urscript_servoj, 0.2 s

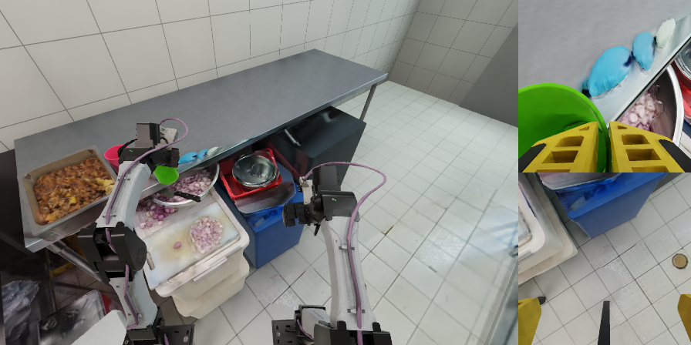R joints -5 69 84 -77 -6 -8, 259 -235 285, 47 7 -88, 9 -100 -3, 94. L joints 0 109 116 -47 3 9, 526 223 312, 76 -4 -64, -14 -99 -9, 7. Camera -127 -69 877, 70 -4 -71, -5 -100 1
servoj([-0.0826, 1.2054, 1.4688, -1.3455, -0.1008, -0.1335]) # right
rq_move(0) # right
servoj([-0.0022, 1.9077, 2.0280, -0.8206, 0.0452, 0.1617]) # left
rq_move(236) # left

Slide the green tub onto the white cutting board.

servoj([0.0574, 1.0980, 1.2970, -1.1599, -0.1255, -0.0426]) # right
servoj([-0.0501, 1.8208, 2.0134, -0.8683, 0.0045, 0.1464]) # left
rq_move(255) # left
